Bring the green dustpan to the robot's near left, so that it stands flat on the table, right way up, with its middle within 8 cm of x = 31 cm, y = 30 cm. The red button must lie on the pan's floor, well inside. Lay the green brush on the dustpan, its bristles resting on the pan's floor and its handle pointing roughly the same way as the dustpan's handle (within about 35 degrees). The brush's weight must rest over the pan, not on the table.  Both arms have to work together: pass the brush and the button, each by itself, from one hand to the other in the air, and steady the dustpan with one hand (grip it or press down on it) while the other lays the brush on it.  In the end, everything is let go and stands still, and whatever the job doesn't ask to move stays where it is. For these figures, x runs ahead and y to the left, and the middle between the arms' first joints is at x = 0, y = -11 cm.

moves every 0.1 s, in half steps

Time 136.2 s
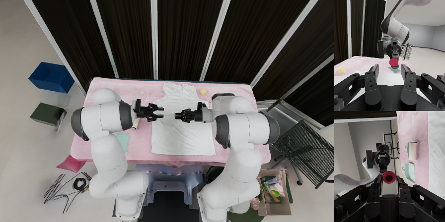C560 R521745379400509503509599489026e573641310 L501743385600500498498490400045e447643321

R458490524505498515490
R462492524505498515490
R464492523506498513490 L502496499
R464492523506498513490 L501496497
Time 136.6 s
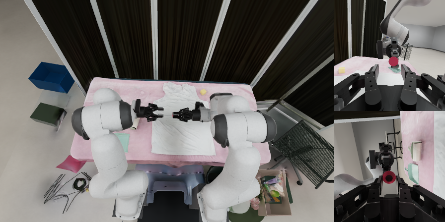C560 R518744381400506503505599489026e572642311 L501743385600499498498490400045e447644322

R463492521506500513490 L501496497
R469492519506500513490 L501496497
R474494516505498511490 L501496497
R480496514505498511490 L501496497
